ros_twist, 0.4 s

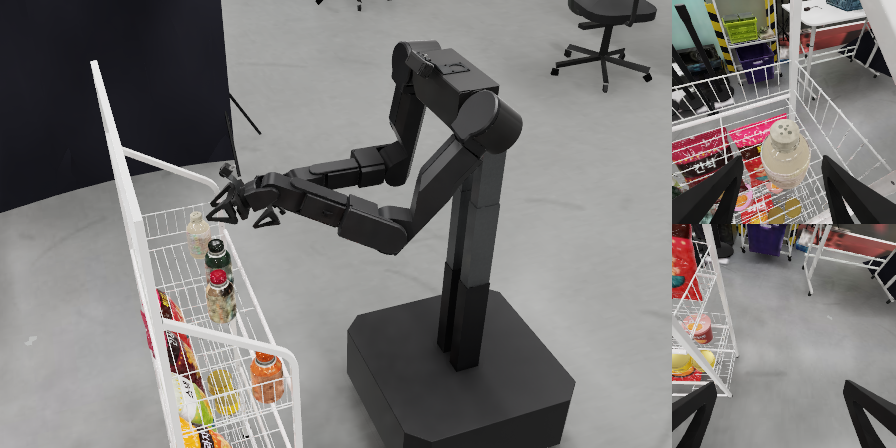R 601 -278 -70, 83 -10 -55, 0 -98 18, 99. L 761 -16 142, 85 -34 -41, -37 -93 -1, 61. Base. Camera 1029 1626 1218, -28 -77 -56, -94 34 0

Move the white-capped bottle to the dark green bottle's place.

right_twist: {linear: {x: 0.000, y: 0.000, z: 0.000}, angular: {x: 0.00, y: 0.00, z: 0.00}}
right_gripper: {position: 0.099}
left_twist: {linear: {x: 0.089, y: -0.032, z: -0.034}, angular: {x: -0.04, y: 0.02, z: 0.02}}
left_gripper: {position: 0.061}
cmd_vel: {linear: {x: 0.000, y: 0.000}, angular: {z: -0.002}}
